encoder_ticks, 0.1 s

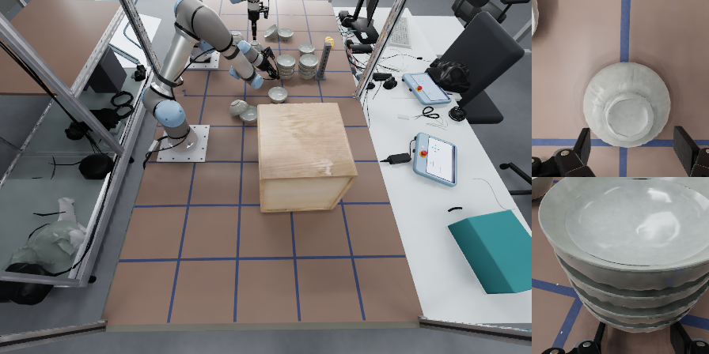R joints 132 -44 104 -191 -109 20, 521 166 26, 68 19 -71, 27 -96 -1, 58. L joints -54 -85 -135 -50 89 35, 372 480 95, 0 0 -100, 2 -100 0, 74. Camera 415 -1128 997, 2 48 -88, 100 -1 2
3553,1545,3228,-130,809,2278,58,1437,1078,513,1474,3061,2451,74

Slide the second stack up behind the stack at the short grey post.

3544,1559,3196,-113,815,2271,58,1437,1078,513,1474,3061,2451,75
